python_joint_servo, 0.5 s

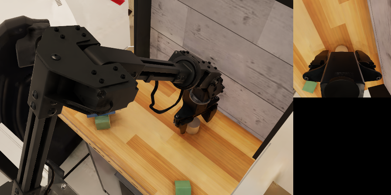R joints -12 28 14 2 49 -81, 338 -67 30, 0 0 -100, 93 -38 0, 51. Camera 33 -195 597, 42 36 -83, 65 -76 0
arm.servo_j([-0.206, 0.497, 0.249, 0.031, 0.857, -1.412])
arm.gripper.move(0.051)

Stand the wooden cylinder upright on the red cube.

arm.servo_j([-0.200, 0.522, 0.259, 0.029, 0.824, -1.410])
arm.gripper.move(0.000)
